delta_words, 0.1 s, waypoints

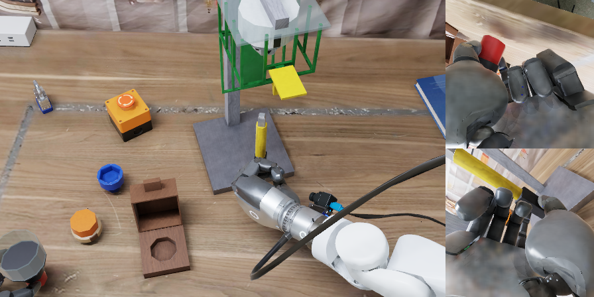R 56 794 561, 8 17 98, 99 9 -10, 17, tips -44 -147 236, -46 -177 238, -11 -127 172, 11 -127 167, 23 -134 139. L -346 845 371, 62 71 34, -48 1 87, 31, tips -73 144 220, -73 188 221, -32 148 127, -13 150 125, 2 166 111. Camera 892, -2 80 61, 100 2 0

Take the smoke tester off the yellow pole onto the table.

R right 1 tipaway 0 close 17t500501500i500501500m500500500r500500500 L left 1 down 10 tipaway 1 close 19i500500500m500500500r500500500
